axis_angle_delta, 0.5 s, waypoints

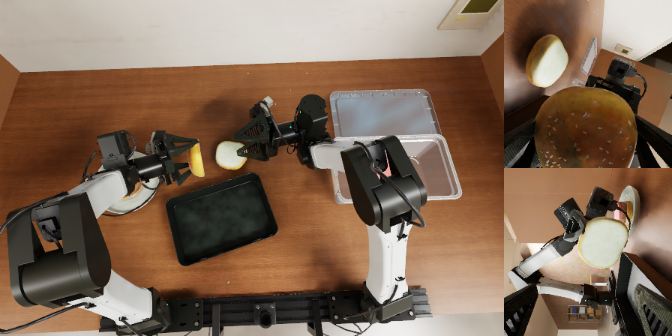R 381 43 154, -21 98 0, 1 1 -100, 91. L 375 162 121, 36 -90 -25, 38 -10 92, 80. Camera 67 26 789, 37 -1 -93, -5 -100 -1

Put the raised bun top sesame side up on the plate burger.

right position: 0.0 -0.6 -0.5; rotation: -0.45 0.88 0.18 0.3; gripper: 9.2
left position: -0.4 13.5 1.8; rotation: 0.99 -0.05 -0.15 49.5; gripper: 7.8
